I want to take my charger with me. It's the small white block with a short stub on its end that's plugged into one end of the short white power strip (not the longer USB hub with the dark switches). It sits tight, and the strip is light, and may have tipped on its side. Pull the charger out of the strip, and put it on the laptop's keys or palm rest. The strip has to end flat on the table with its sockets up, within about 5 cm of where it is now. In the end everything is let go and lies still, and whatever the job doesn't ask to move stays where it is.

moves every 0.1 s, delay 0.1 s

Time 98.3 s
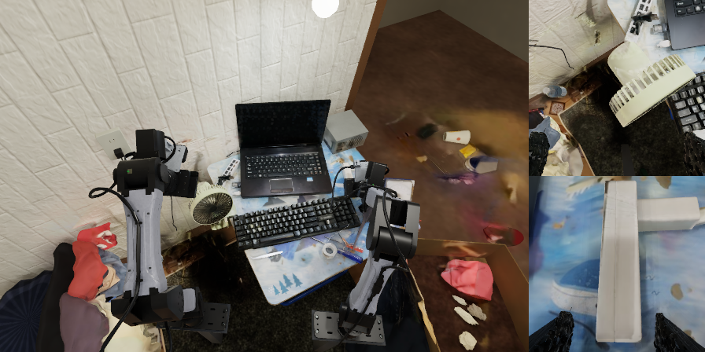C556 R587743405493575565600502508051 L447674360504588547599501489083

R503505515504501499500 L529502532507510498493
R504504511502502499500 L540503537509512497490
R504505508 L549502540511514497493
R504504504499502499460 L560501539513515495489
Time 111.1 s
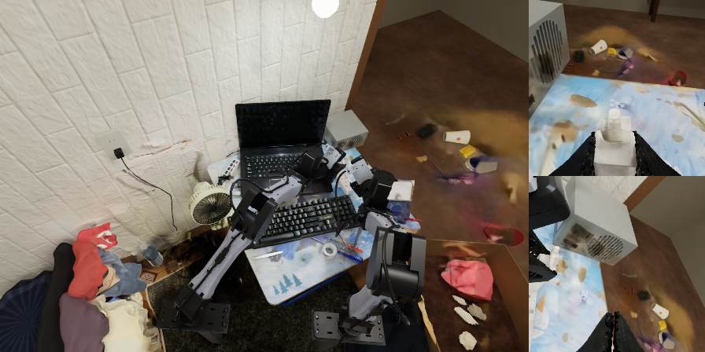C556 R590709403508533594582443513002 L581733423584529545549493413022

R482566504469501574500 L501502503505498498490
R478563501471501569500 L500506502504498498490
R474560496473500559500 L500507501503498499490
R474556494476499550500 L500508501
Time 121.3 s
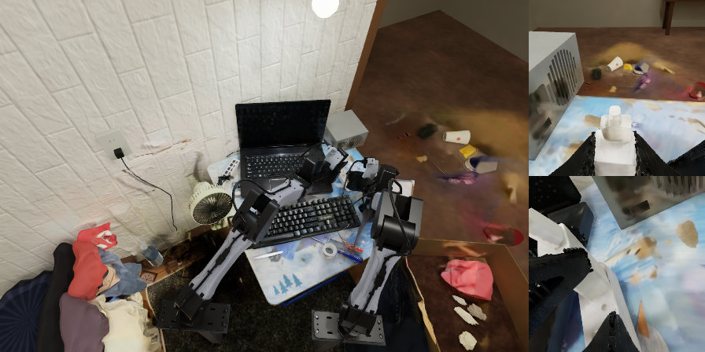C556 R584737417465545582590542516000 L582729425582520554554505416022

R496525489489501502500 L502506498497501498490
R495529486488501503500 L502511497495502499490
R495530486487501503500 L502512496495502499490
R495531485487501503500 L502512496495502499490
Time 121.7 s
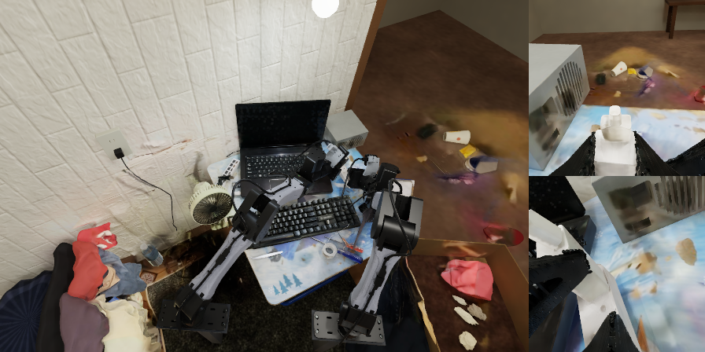C556 R585735418465543583590540517000 L582727426582519555555507417022

R495531485487502503500 L502513496495502499490
R495531485487502503500 L502513496495502499490
R489518487486498503500 L502515496493502499490
R483505489485494502500 L501518495492502499490
R483506488485495502500 L500523494489503499490
R483510485487496502500 L500530493486503499490
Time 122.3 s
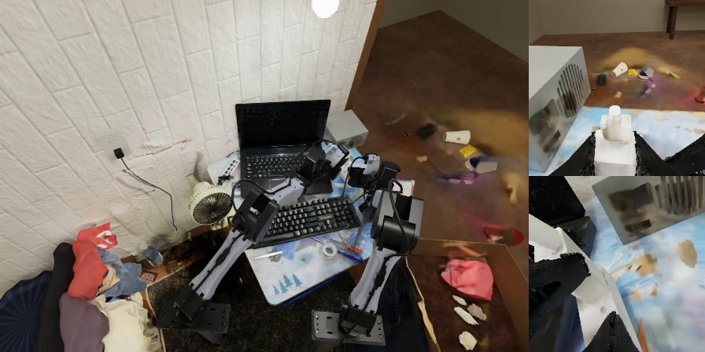C556 R585734419464545582590541517000 L582726426581518555555507417022

R484516483489496502500 L499535492485503500490
R485520484489497502500 L499539492486504500490
R485526484489497502500 L499540492486504501490
R486532485489497502500 L499542492487504501490
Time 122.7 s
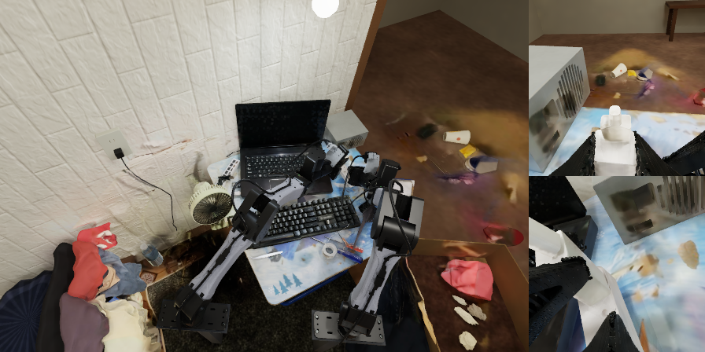C556 R584734419464546581590541517000 L582726426581518555555505417022

R486543477483498503500 L499542492487504501490
R486553470477499504500 L499542492487504501490
R484574456468501505500 L499542492487504501490
R482595443460502507500 L499542492487504501490
R480610428452503508500 L499540492488504501490
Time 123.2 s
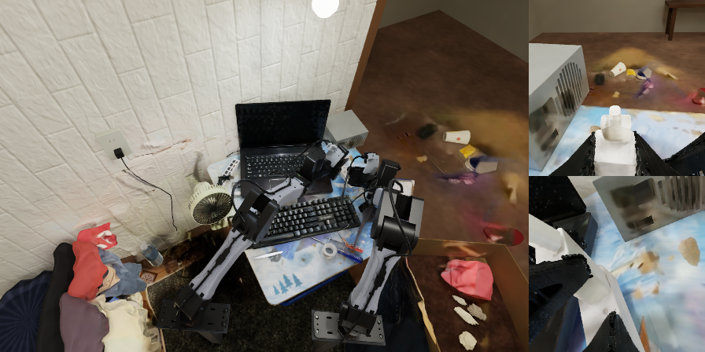C556 R584735418463547580590541517000 L582727425582520554555504416022

R478622414446504508500 L499535493489503499490
R476627402441505508500 L500526495492503497490
R474635389435505509500 L500519496495502497490
R475632390436505509500 L500520496496503498490
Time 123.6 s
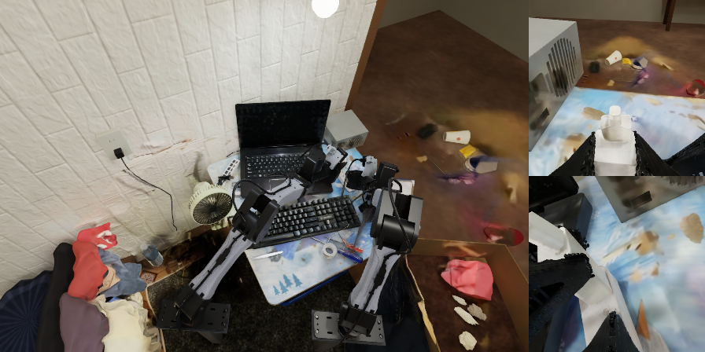C556 R583739417463550578589543515000 L582732425581525553555499416022

R475630391437505509500 L501518496497503497490
R476628391437506509500 L501516496498503497490
R476628391437506509500 L501516495498503498490
R476628391437506509500 L502516495498503498490
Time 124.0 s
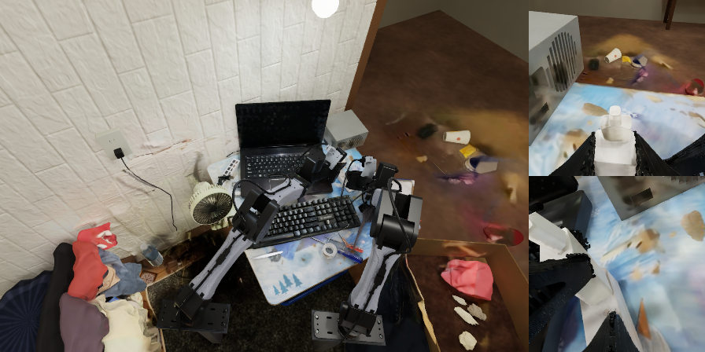C556 R583740417463551578589542515000 L582733425581526553555497417022

R475628391437506509500 L501515496498503498490
R476628391437506509500 L501516495498503498490
R476628391437506509500 L501516495498503498490
R475633385434506509500 L503493497502503496490
R474637379432506509500 L505471499505504493490
R474637379432506509500 L506452500511501491490
R474636379432506509500 L506434501517498489490
R473636379432506509500 L507420500516504484490
R474636379432506509500 L507405500515511478490
R473636379432506509500 L506394500522505479490
R473636379432506509500 L507386498528497480490
R472636379432506510500 L500429493515501487490
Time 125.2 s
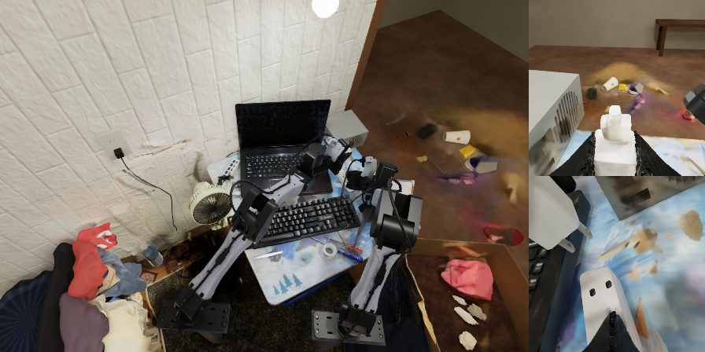C556 R584740417463551578590542515000 L584709426585504552552503415022

R472636379432506510500 L500485495500509494490
R472636379432506510500 L503534503494503504490
R472636379432506510500 L505556507493493510490
R472636379432506510500 L505571512488494512490
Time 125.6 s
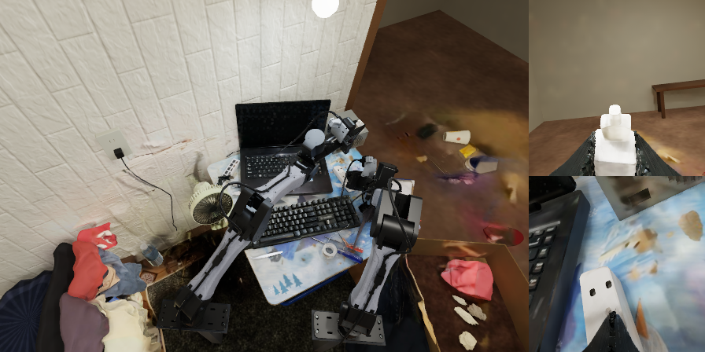C556 R584740417463551578590542515000 L583676421585474547551514415022

R472636379432506510500 L504575514485499512490
R472636379432506510500 L505568512484501511490
R472636379432506510500 L505568512484501511490
R472636379432506510500 L506568511484501511490
R472636379432506510500 L506568511484501511490
R472636379432506510500 L506568511484501511490
R472636379432506510500 L507568510484501511490
R472636379432506510500 L507568510484501511490
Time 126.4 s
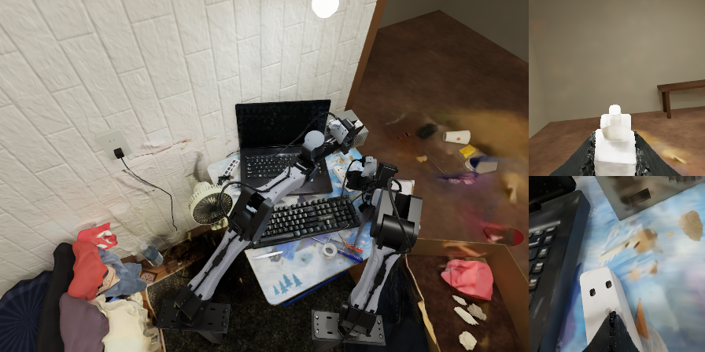C556 R584740417463551578590542515000 L583677422584474549553514416022

R472636379432506510500 L507566509485501511490
R472636379432506510500 L507567510485501511490
R472636379432506510500 L507567510485501511490
R472636379432506510500 L507566510486500511490
R472636379432506510500 L507566510486500511490
R472636379432506510500 L507567510486500511490
R472636379432506510500 L507566510486500511490
R472636379432506510500 L507566510486500511490
R472636379432506510500 L507566510486500511490
R472636379432506510500 L506566510486500511490
R472636379432506510500 L506566510486500511490
R472636379432506510500 L507566510486500511490
R472636379432506510500 L507566510486500511490
R472636379432506510500 L507565510486500511490
R472636379432506510500 L507565510486500511490
R472636379432506510500 L507565510486500511490
R472636379432506510500 L507566510486500511490
R472636379432506510500 L507566510486500511490
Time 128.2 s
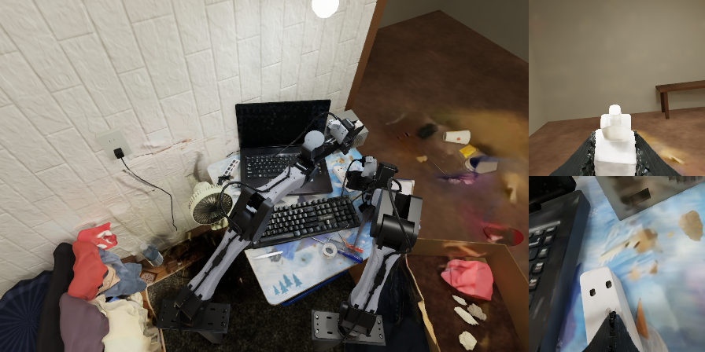C556 R584740417463551578590542515000 L583678422584475548553513416022

R472636379432506510500 L506561509487500510490
R472636379432506510500 L505553507488500509490
R472636379432506510500 L504547506489500508490
R472636379432506510500 L504546506490500508490
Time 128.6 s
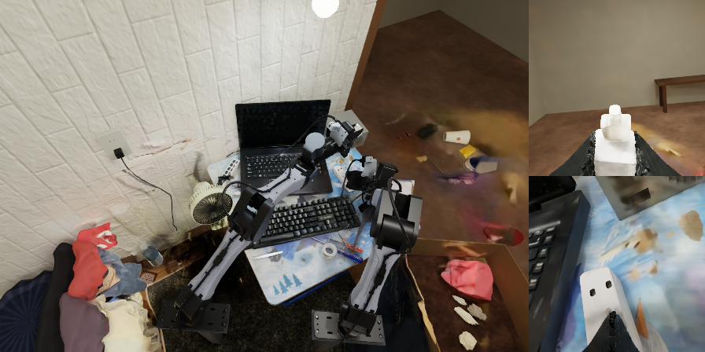C556 R584740417463551578590542515000 L584682422584478549552512416022

R472636379432506510500 L504545506490500508490
R482607412448504509500 L499547507490500512490
R491577445464503507500 L495548509491500515490
R494547466477501505500 L482552510492501524490
R494518486490498503500 L468544510495502529490
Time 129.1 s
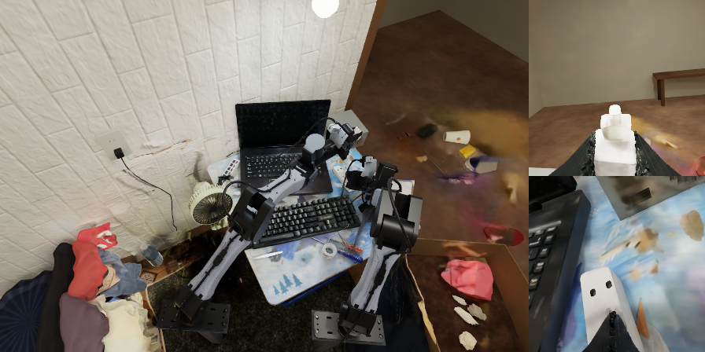C556 R583740417463551578589542515000 L584688423586484549551511415022

R495496496499496501500 L446535503498505536490
R496475506507495499500 L429518493501508538490
R496472505505496499500 L421514479502512539490
R497470503504497499500 L420520469501515540490
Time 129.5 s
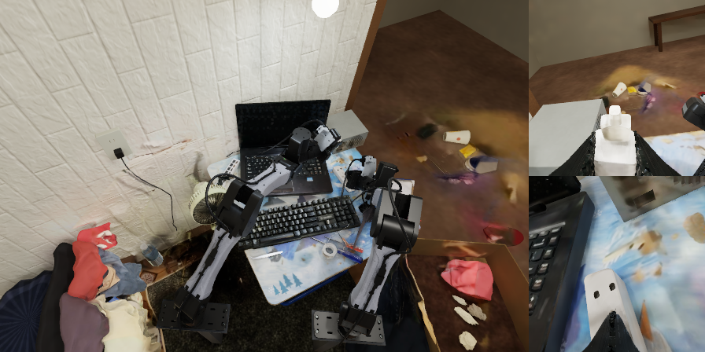C556 R583739418461549578589542517000 L568700425587514547543523413022

R497464495499498500500 L426541464498516542490
R495456489496499500500 L429563463494516545490
R493441480494500498500 L430579463491516549490
R491433473491501495500 L427586463489515552490
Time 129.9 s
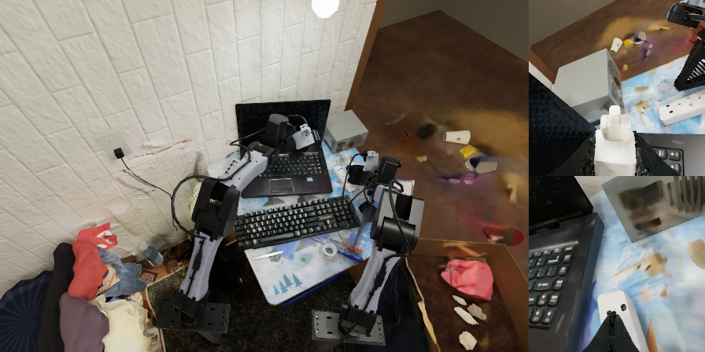C556 R583730419461548579589542519000 L546702421581542541523541412022

R489437460488503489500 L423577459488518553490
R488445450485504484500 L419564457488521554490
R487458435481505478500 L421558454486524553490
R487466425478505474500 L422566448482525554490
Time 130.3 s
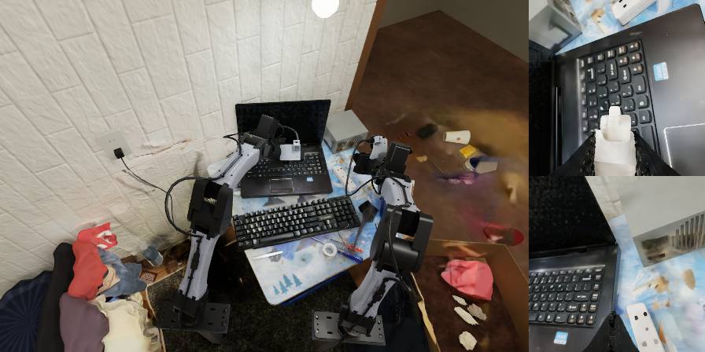C556 R581704410470553579594530515000 L525717414556577530487543411022

R491475421478505474500 L429570446479525555490
R496482421479505475500 L435565446478524554490
R500494432480504479500 L446553454482522551490
R501502443482503483500 L455543458484520548490
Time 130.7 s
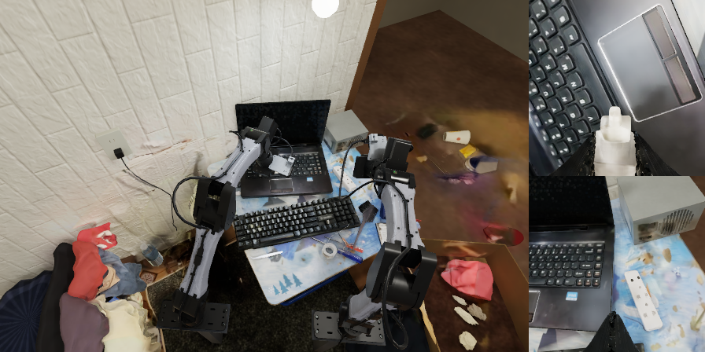C556 R579691393487565575599509509000 L510731409521596517456524414022

R501509459484502489500 L465537461486518543490
R500510470487501493500 L467534465487515538490
R499507476490500495500 L467532468487511532490
R498504480493500496500 L467529472487508526490
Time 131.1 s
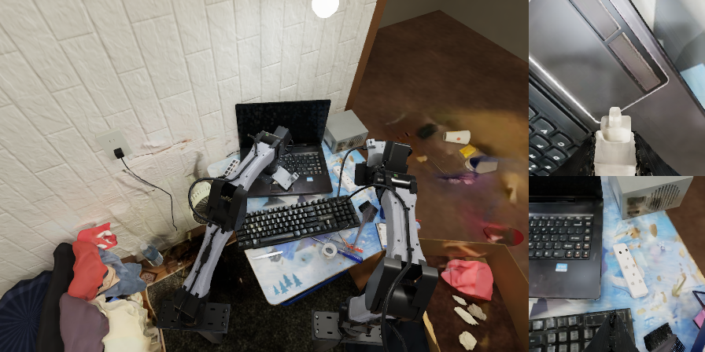C556 R579692387492571570600504507000 L508738405497599514441510420022

R497502482494499497500 L471526474487506521490
R497501482494500497500 L474525474487505518490
R497501482494499497500 L477524472487504516490
R497501482494500497500 L479524471486504515490
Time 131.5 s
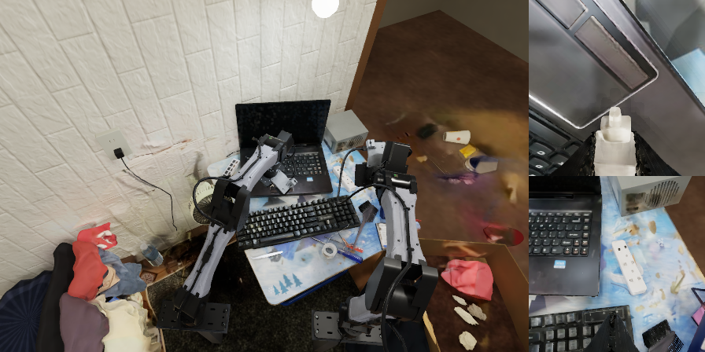C556 R580693387493572569600503507000 L505741406487598515437504422022

R497501482494500497500 L480523471486503513490
R497501483494500497500 L481521473487503512490
R496501483494500498500 L481520473487503512490
R496500483494499498500 L481519474487503512490
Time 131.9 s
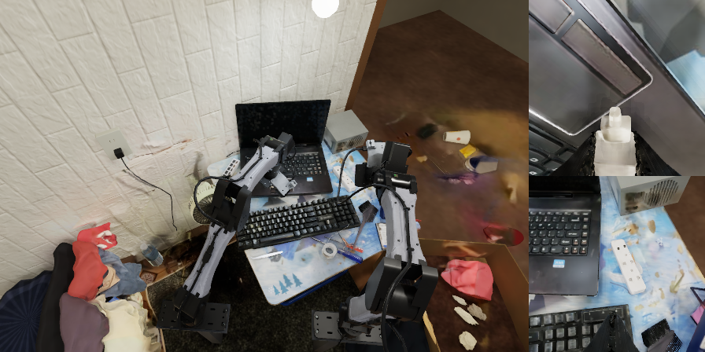C556 R580693387493572569600503507000 L505742405485598515437502423022

R496501483494499498500 L482517474487502511490
R496500483495499498500 L482517474487502511490
R497501483494500497500 L482517474487502511490
R497501483494500497500 L482517474487502511490
R497501483494500497500 L482517474487502511490
R496501483495499498500 L482517474487502511490
R496501483495499498500 L483516474487502511490
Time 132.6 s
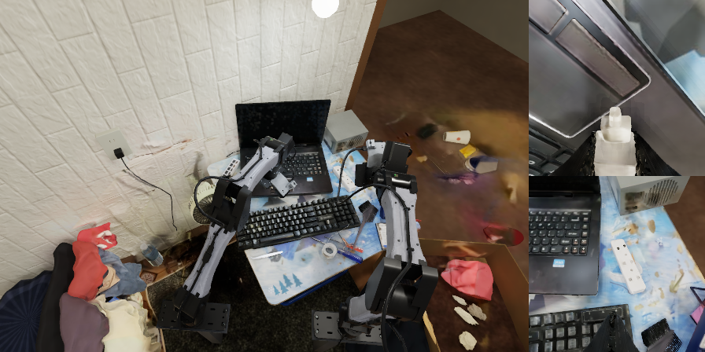C556 R580693387493572569600503507000 L505742405485598515437502423022

R496501483495499498500 L483516475487502510490
R497501483494500498500 L483516475487501509490
R497501483494500497500 L483516475486501508490
R496501484495500498500 L483516475486501508490
